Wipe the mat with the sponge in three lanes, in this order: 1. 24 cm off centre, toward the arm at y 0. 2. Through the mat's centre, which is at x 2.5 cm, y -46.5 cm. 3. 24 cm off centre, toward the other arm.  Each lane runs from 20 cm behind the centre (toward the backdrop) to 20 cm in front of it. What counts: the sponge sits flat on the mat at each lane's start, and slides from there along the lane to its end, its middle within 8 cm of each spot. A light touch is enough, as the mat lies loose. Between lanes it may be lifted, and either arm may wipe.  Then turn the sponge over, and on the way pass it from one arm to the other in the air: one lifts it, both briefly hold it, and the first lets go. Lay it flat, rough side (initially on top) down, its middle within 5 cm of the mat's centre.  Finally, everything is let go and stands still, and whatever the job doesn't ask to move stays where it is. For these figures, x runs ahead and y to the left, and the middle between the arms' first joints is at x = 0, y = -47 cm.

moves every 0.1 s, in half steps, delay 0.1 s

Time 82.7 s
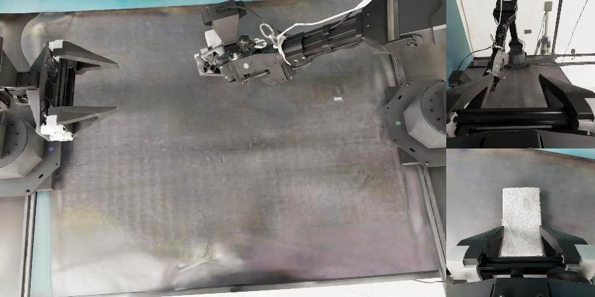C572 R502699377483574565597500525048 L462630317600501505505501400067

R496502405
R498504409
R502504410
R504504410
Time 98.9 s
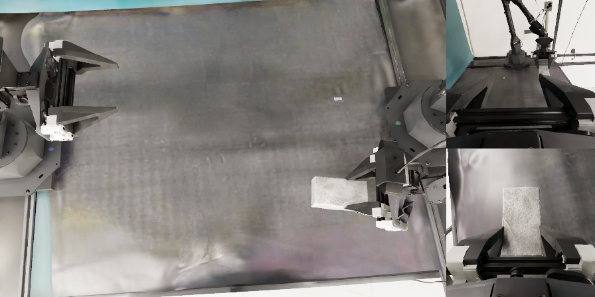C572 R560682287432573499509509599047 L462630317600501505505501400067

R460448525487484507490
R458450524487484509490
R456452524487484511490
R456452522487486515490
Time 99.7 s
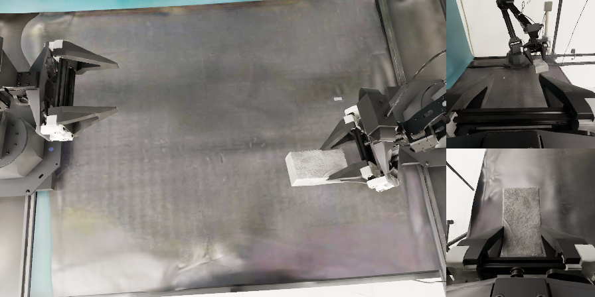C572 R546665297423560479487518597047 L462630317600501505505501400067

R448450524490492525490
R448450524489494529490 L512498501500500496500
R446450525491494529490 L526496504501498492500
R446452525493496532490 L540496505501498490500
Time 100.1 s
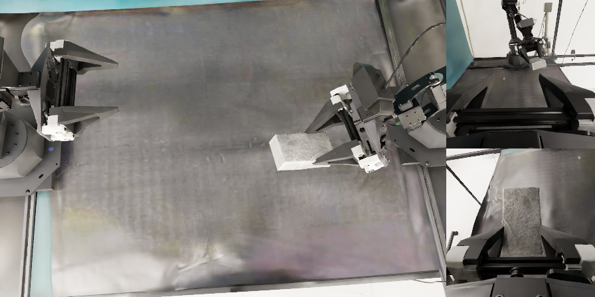C572 R538657302415546473480519596048 L464630318600499506506501400067

R444452525493498534490 L546494506501498488500
R441448527489504535490 L550488506501500484500
R441446531489506537490 L552486506502500482500
R439444533491508539490 L551486510502498482500
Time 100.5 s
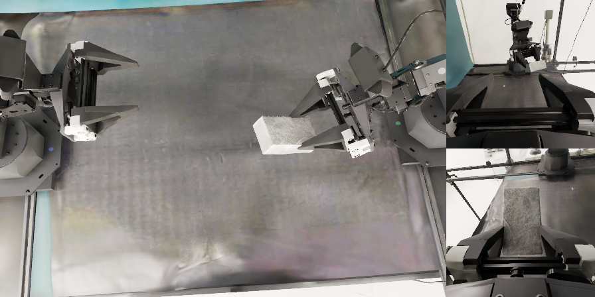C572 R530650307408528472475514596048 L472630318600492506506501400067

R439442535492510542490 L551484512500498482500
R439442537494512542490 L549484512500498482500
R437440537496512544490 L547482512502500480500
R436440539496516546490 L547484510502500480500
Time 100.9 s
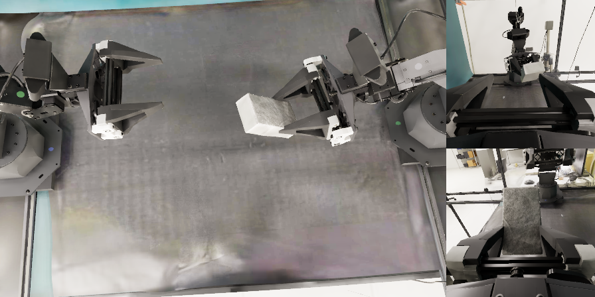C572 R520642313403504477477508597048 L483629319598482506506501400067

R441442537496516544490 L545482512502500480500
R457456528495512532490 L529484511499498484500
R461460529496512528490 L523482510499498486500
R464462527498514526490 L523482508501500486500
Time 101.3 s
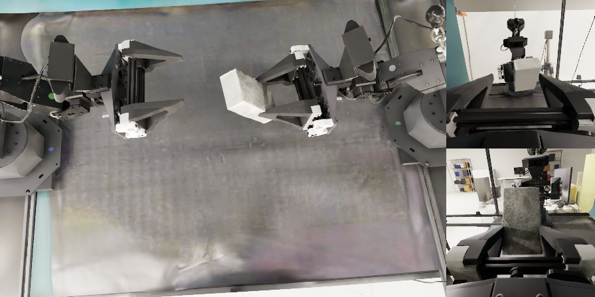C572 R514636318402487484483504598048 L489629320596474505506501400067

R464464527498514526490 L523484508501500486500
R468466523498512524490 L517484510501500488500
R472470518498510522490 L511484509499498490500
R479474516498508520490 L509484509499498492500
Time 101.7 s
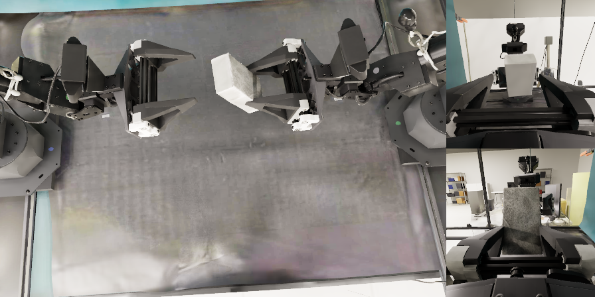C572 R510633320403477489488502599048 L493629320595470505505501400067

R481476516498508518490 L507484507499500492500
R481476514498508518490 L508484505501500492500
R481476514498508518490 L505484506501500490500
R483476515498508518490 L505484508501498492500
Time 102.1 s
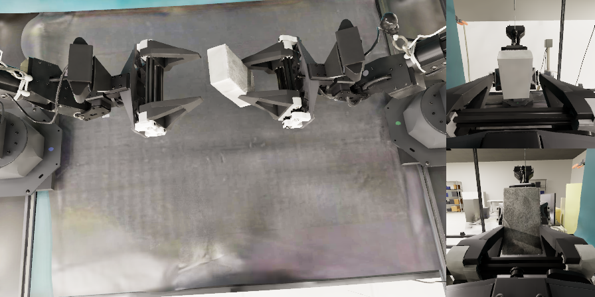C572 R508631322405470492492501600048 L495628321594467504505500400067

R487480511499506512490 L501484508501498494500
R489484507497502510490 L497484508
R492486503497502506490 L496486506
R494488505497502506490 L495486508
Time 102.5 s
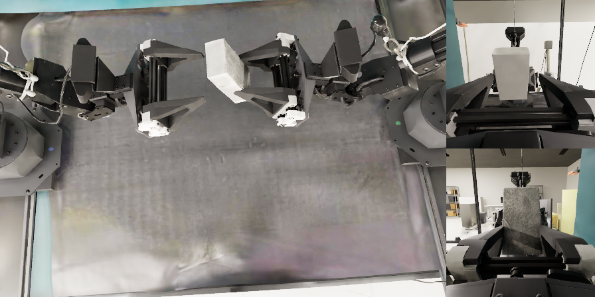C572 R507630323406467494493500600048 L496628321594467504505500400067

R494488503497502506490 L495486508
R494486503497502506490 L495486508
R496490502 L496486504
R498494500 L496488504
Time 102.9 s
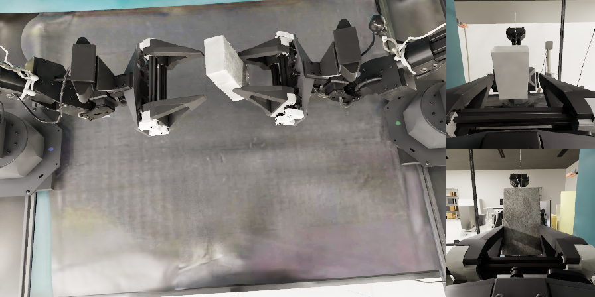C572 R507629323406465495494501600048 L495628321594466505505500400067

L496490502
L498496500
hold
hold
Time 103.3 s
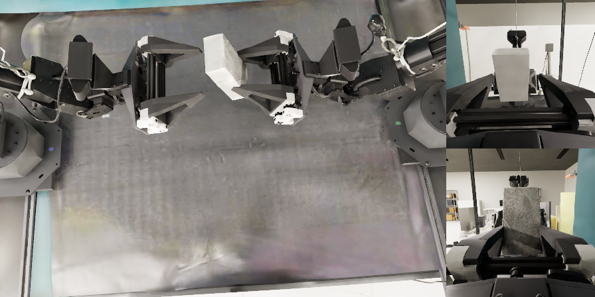C572 R506629323407465495494501600048 L495626322593465505506500400067

hold
L503502506498502498500
L509502515
L517502515
L523500508
L528496502
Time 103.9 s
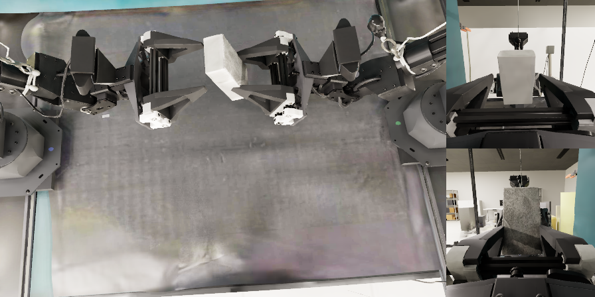C572 R506629323407465495494501600048 L497625324593463505506500400067

L528498500
L520502498
L518502498
L516502497
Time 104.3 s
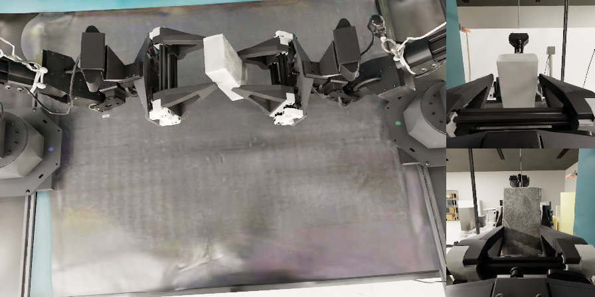C572 R506629323407465495494501600048 L501624324593463505506500400067

L518500498
L514504497
L514502497
L516502495
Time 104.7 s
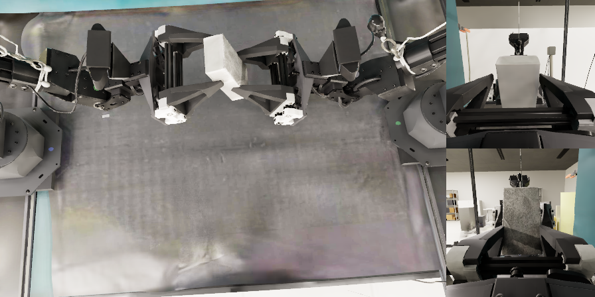C572 R506629323407465495494501600048 L503623324593463505506500400067

L514502495
L508504495
L504506494
L504506494
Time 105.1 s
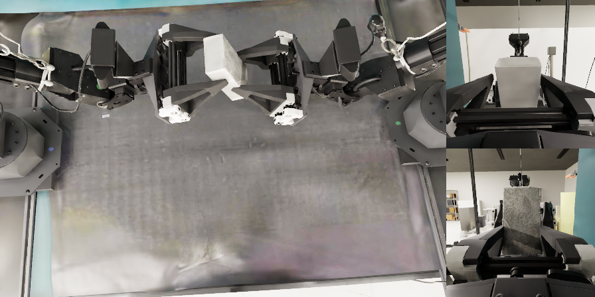C572 R506629323407465495494501600048 L504623325593464505506500400067

L504506494
L504506494
L503504494
L500502496
hold
L500502496
hold
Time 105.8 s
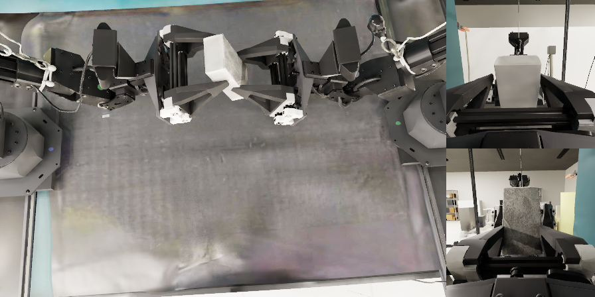C572 R506629323407465495494501600048 L504624324593464505505500400067

hold
hold
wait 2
L500500500500500500472
L500502500500500500472
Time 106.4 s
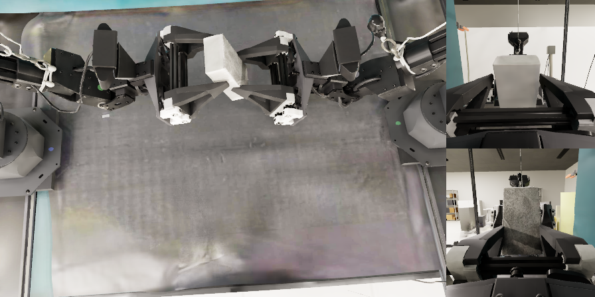C572 R506629323407465495495501600048 L504624324593464505505500400056

L500500500500500500483
L500498502500500500492
L500500502500500500492
L500498502500500500492
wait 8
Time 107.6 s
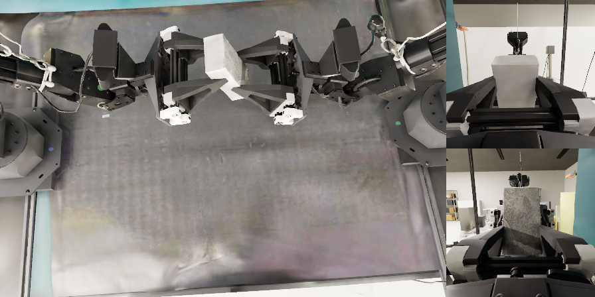C572 R506629323407465495495501600048 L504624324593464504505499400047

hold
R500498500500500500520
R500500502500500500520
R500500502500500500514
hold
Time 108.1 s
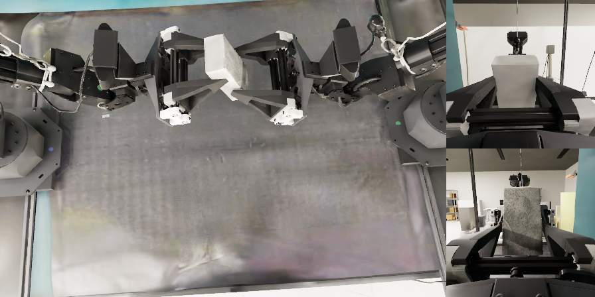C572 R506629323407465495494501600066 L504624324593464504505499400047

hold
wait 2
R528510502
R556520503
R578524505501500490500 L500510500499500508490
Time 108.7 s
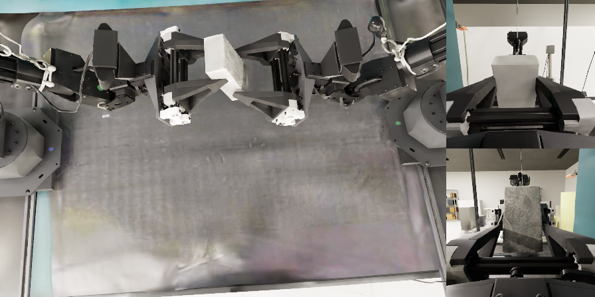C572 R510631323406465495494501600066 L504624324593464504505499400047

R586520505502500480500 L502520502499498516490
R572518504504500480500 L502524502498498518490
R572514504504500476500 L500534502498498526490
R576512505504500472500 L500544502497498532490
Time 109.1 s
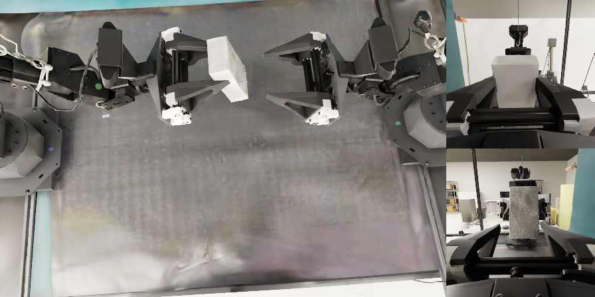C572 R523632324403475494494500600066 L505627324596474506506499400047

R568508504502500476500 L500544500497498530490
R570508504502502476500 L500546500497498530490
R574506504502502476500 L500550498497498532490
R564504501502500478500 L498546498497498530490
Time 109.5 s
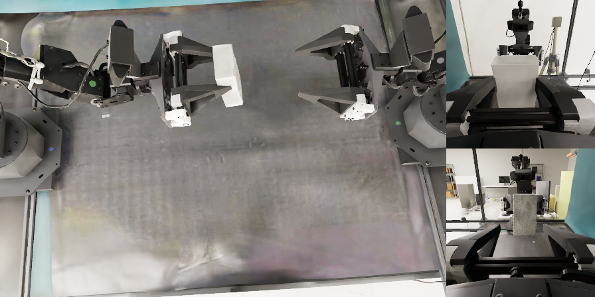C572 R536630325401487495495499600066 L506635325599492508508499400047

R558506497504498478500 L500550498497498532490
R556506497504498476500 L500556496497498538490
R537508495501498484500 L504558496496498542490
R512512495501498490500 L504556494496500542490
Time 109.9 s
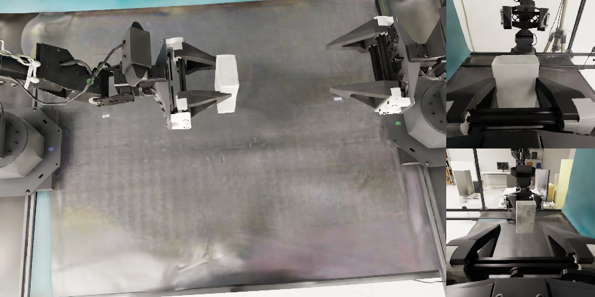C572 R546629325400497495495498600066 L505645327598515511511499401047

R498510496 L506556495496500542490
R496510496 L506558495496500542490
R496508496 L506560495496500544490
R496508498 L507562493496502544490
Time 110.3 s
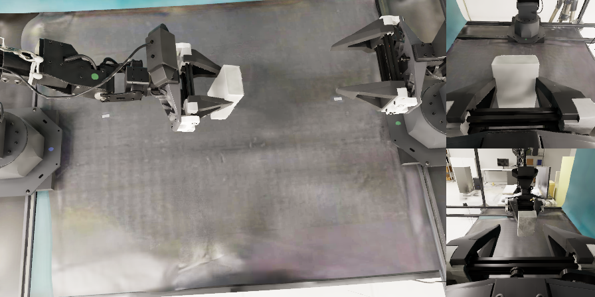C572 R546629325400498494494498600066 L505657328590543511513500401047

R496508498 L507562493496502544490
R496506498 L506562495494502544490
R498504498 L506560495494500544490
L504560494494500544490
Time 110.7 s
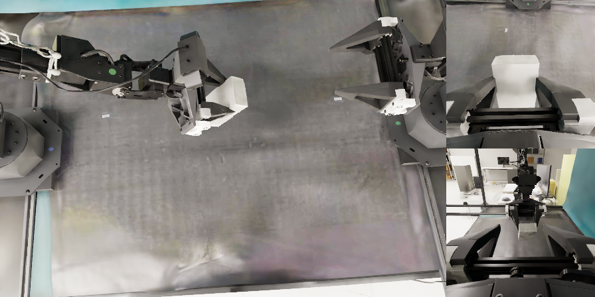C572 R546630324400499494494498600066 L506666328577563510513500401047

L504558494494502544490
L504558496494502544490
L504558496494500544490
L504558498494500544490
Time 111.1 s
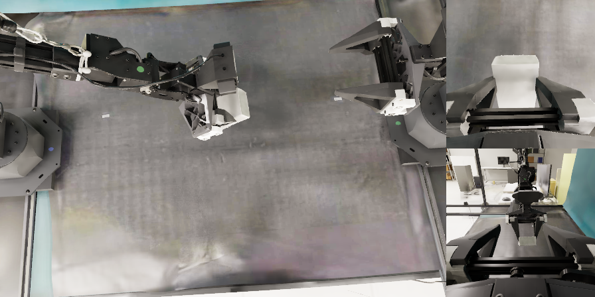C572 R546630324400499494494498600066 L506679327554584507512500401047

L504554500494500544490
L504556502494500544490
L504556504492500543490
L504550504494500542490
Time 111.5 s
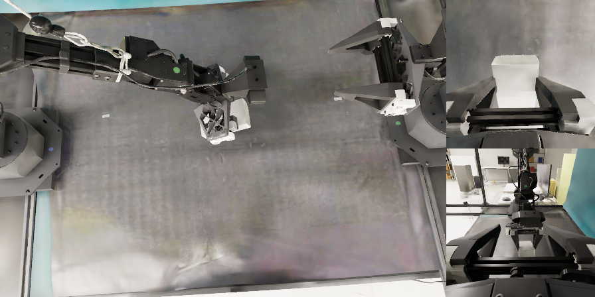C572 R546630324400499494494498600066 L506688327532595504512500401047

L502532504496500528490
L502524502496500522490
L502522502496500520490
L502520502496500520490
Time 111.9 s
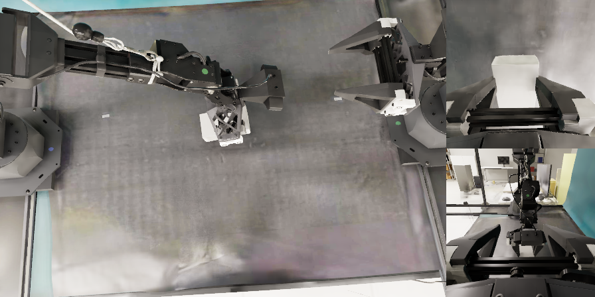C572 R546630324400499494494498600066 L506696328514599501512500401047

L502516502498500518490
L502506502499500512490
L502504502497500510490
L502504502499500510490
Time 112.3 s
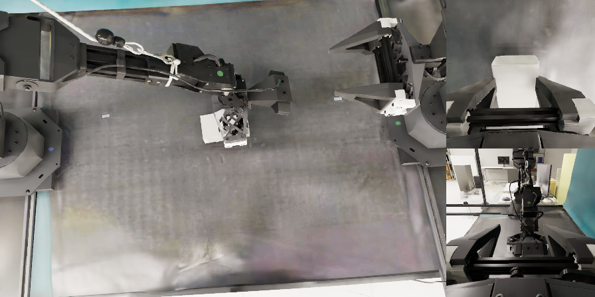C572 R546630324400499494494498600066 L506699328506600500512499401047

L502506504499500512490
L502508502499500510490
L502502502499500508490
L502496502
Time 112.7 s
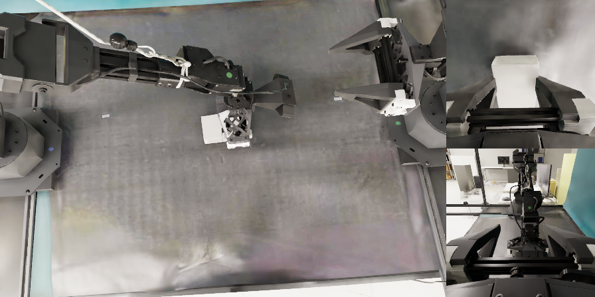C572 R546630324400499494494498600066 L506702328500600499512499401047

L502490500
L502490502
L502490502
L502492502
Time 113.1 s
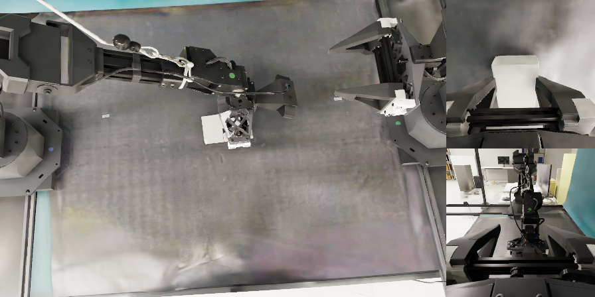C572 R546630324400499494494498600066 L506702328499600499512499401047

L502492502
L500494502
L500494500
L500494500
L502494500
L500494502
L502494500
L500496498
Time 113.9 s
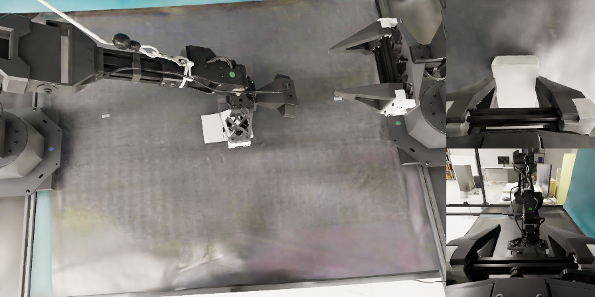C572 R546630324400499494494498600066 L506701328499600499512499401047

hold
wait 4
L500504500
L500510498
L498514498
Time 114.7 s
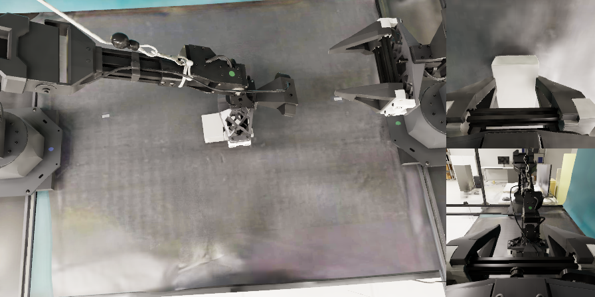C572 R546630324400499494494498600066 L507701329500600500512500401047

L498516500
L496520500
L492524497
L492526499
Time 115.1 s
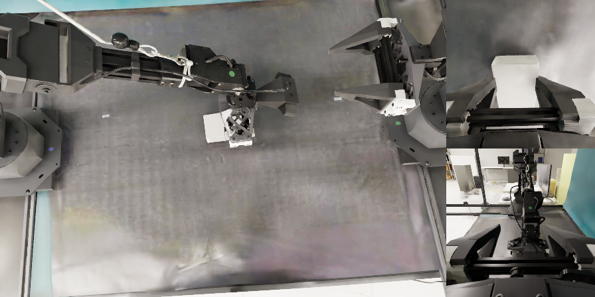C572 R546630324400499494494498600066 L507701329502600500512500401047

L490530497
L492532497
L490534499
L490536497
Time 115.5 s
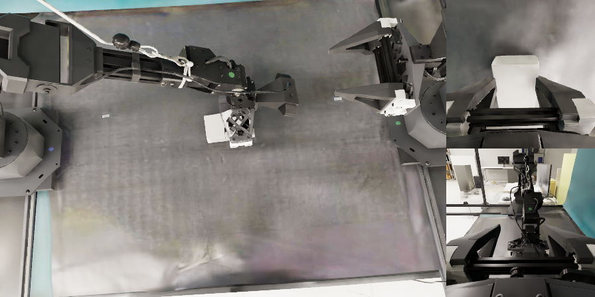C572 R546630324400499494494498600066 L508702329502600500512500401047

L490536497
L500500500500500500490
L500500500
hold
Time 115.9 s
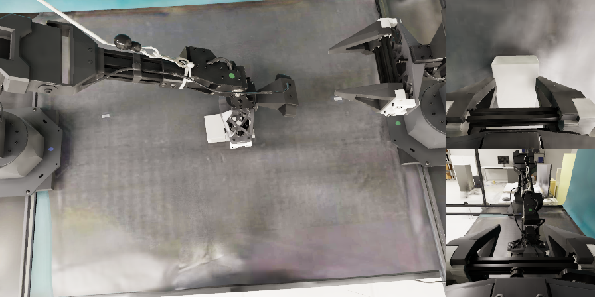C572 R546630324400499494494498600066 L508702329502600500512500401047

hold
L500504500500500500521
L500502500500500500521
L500502498500500500515
hold
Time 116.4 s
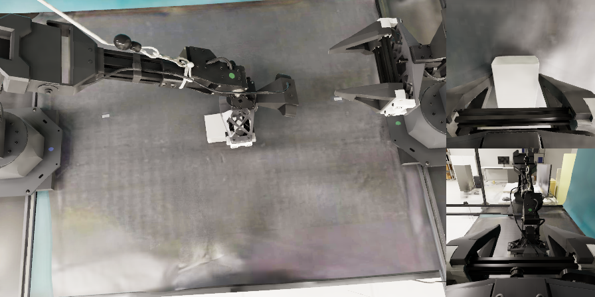C572 R546630324400499494494498600066 L508702329502600500512500401066

hold
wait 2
L498474498
L498448500
L486410497
